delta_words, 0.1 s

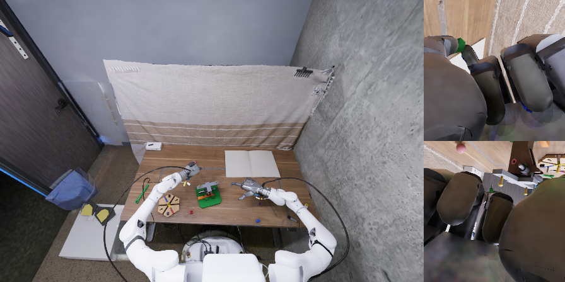R 186 1120 538, -72 69 -7, 47 41 -78, 92, tips -25 -114 238, -28 -219 239, 4 -138 136, 28 -137 128, 36 -151 114. L -104 1130 711, -6 82 57, 65 -40 65, 6, tips -48 160 216, -47 172 217, -24 140 124, -1 144 121, 16 150 113. Camera 1317, 1 74 67, 100 -1 0

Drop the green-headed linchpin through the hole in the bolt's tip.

R right 0 tipaway 0 open 2t500500500i500501500m500500500r500500500 L right 31 up 11 near 13 tipaway 5 cw 8 tipleft 5 close 6t500500500i500500500
